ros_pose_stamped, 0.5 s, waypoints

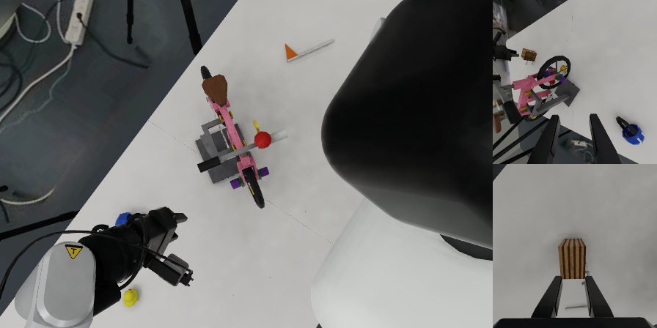R 105 -332 121, -3 4 -100, 60 80 1, 32. L 294 211 266, -36 -47 -81, -5 87 -49, 41. Camera 187 109 928, 9 -13 -99, -82 -57 0
right_pose: {position: {x: 0.1053, y: -0.3323, z: 0.1207}, orientation: {x: -0.319, y: -0.947, z: -0.015, w: 0.022}}
right_gripper: {position: 0.0319}
left_pose: {position: {x: 0.2940, y: 0.2108, z: 0.2655}, orientation: {x: -0.023, y: -0.950, z: 0.252, w: 0.184}}
left_gripper: {position: 0.0407}

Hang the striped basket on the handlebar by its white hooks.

right_pose: {position: {x: 0.0952, y: -0.3247, z: 0.1187}, orientation: {x: -0.303, y: -0.953, z: -0.004, w: 0.000}}
right_gripper: {position: 0.0314}
left_pose: {position: {x: 0.3008, y: 0.3246, z: 0.2055}, orientation: {x: 0.379, y: -0.870, z: 0.237, w: 0.206}}
left_gripper: {position: 0.0410}
